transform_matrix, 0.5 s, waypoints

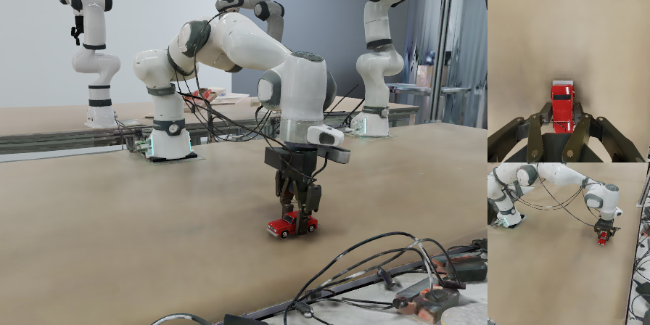R 785 35 17, -1 -5 -100, 100 -1 -1, 39. Camera 1484 -453 376, -86 45 -25, 46 89 0
matrix: 0.007 1.000 -0.006 0.785 0.999 -0.008 -0.049 0.035 -0.049 -0.006 -0.999 0.017; gripper: 0.039

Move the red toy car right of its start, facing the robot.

matrix: 0.000 1.000 -0.001 0.788 0.999 0.000 -0.050 0.038 -0.050 -0.001 -0.999 0.019; gripper: 0.065
